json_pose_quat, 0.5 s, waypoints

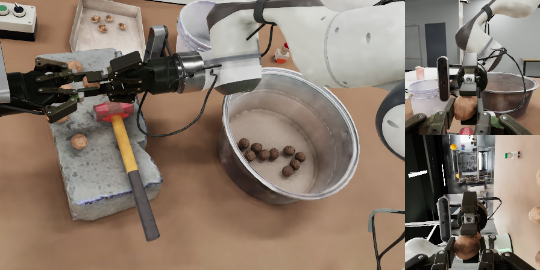R 449 18 242, -24 97 0, 0 0 -100, 36. L 451 24 239, 24 -97 0, -97 -24 0, 33. Camera -18 11 847, 49 -28 -83, -12 -96 25
{"right": {"position": [0.449, 0.018, 0.242], "rotation": [0.703, -0.701, -0.084, 0.086], "gripper": 0.036}, "left": {"position": [0.451, 0.024, 0.239], "rotation": [0.433, 0.557, -0.436, 0.558], "gripper": 0.033}}

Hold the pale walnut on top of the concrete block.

{"right": {"position": [0.448, 0.016, 0.242], "rotation": [0.702, -0.702, -0.082, 0.088], "gripper": 0.070}, "left": {"position": [0.450, 0.023, 0.238], "rotation": [0.436, 0.555, -0.439, 0.556], "gripper": 0.000}}
